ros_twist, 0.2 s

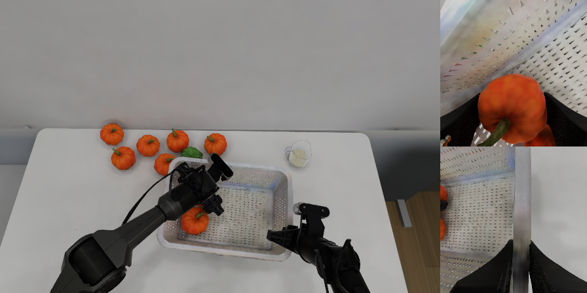R 263 -224 179, 49 23 -84, -6 -95 -29, 14. L 382 7 126, 31 6 -95, -66 -71 -25, 73. Camera 29 -49 1002, 50 1 -87, 4 -100 2

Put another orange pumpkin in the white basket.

right_twist: {linear: {x: 0.000, y: 0.000, z: 0.000}, angular: {x: 0.00, y: 0.00, z: 0.00}}
right_gripper: {position: 0.000}
left_twist: {linear: {x: -0.003, y: -0.004, z: 0.007}, angular: {x: -0.02, y: -0.04, z: -0.04}}
left_gripper: {position: 0.037}
